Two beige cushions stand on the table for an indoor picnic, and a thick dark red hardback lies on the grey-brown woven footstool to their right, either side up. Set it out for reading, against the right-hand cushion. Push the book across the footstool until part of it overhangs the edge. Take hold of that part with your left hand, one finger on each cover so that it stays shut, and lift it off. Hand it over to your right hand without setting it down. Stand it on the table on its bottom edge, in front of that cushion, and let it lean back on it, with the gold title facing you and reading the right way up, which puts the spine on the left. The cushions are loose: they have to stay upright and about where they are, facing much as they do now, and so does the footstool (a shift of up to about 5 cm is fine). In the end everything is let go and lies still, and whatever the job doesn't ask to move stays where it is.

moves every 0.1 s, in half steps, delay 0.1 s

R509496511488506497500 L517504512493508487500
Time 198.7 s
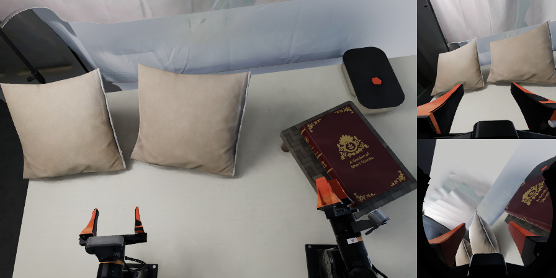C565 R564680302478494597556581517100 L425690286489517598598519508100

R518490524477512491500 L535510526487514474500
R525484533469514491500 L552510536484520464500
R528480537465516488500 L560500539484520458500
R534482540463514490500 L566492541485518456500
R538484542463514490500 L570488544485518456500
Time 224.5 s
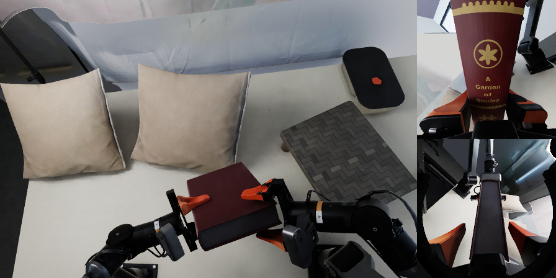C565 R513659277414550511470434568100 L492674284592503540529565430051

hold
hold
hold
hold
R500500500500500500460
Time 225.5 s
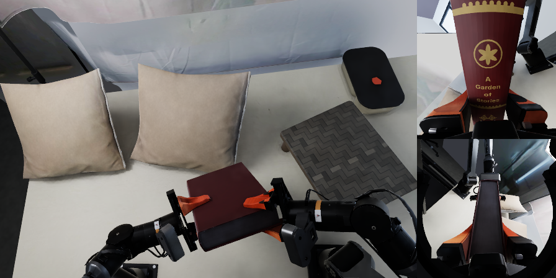C565 R513659277414550511470434569052 L492674283592503540528565430051

R500502498500500500460
R500502498500500500460
hold
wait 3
L500530500500500500540
L500560500500500500540
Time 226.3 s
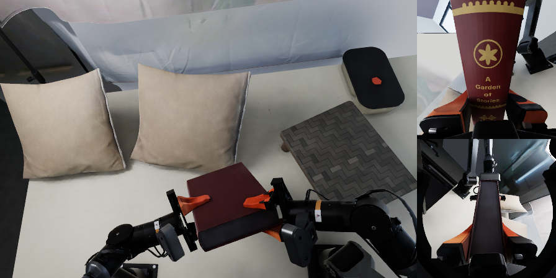C565 R513660277414550511470434569052 L492674283592502539529565430054

L498558500500498500540
R498482500508498503490 L496562504491494507522
R496468502509498507490 L496560502485496512507
R496466502509498509490 L496560500482496516500
R496470502509498509490 L496564500482498518500
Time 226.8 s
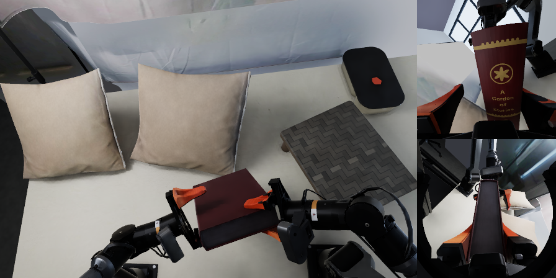C565 R513665277417555509468439573052 L492672284592491539534568435099

R496474502505500507490 L496568502482498520500
R496476502503502508490 L496564502484496518500
R496478504501504508490 L496554498486498517500
R497482506503504506490 L475560507485490523500
R497486506504504504490 L454560517487482527500
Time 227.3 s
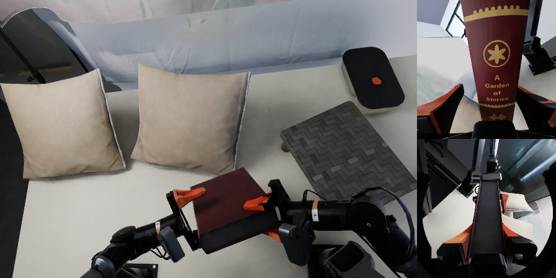C565 R513663276416554507467438571052 L491678284591498541532566432100

R499490506504504504490 L456550517489482523500
R499494506 L450544515491482523500
R500496504 L444546518491480523500
L452538515492482519500
R501500510486508496490 L448540514494480521500
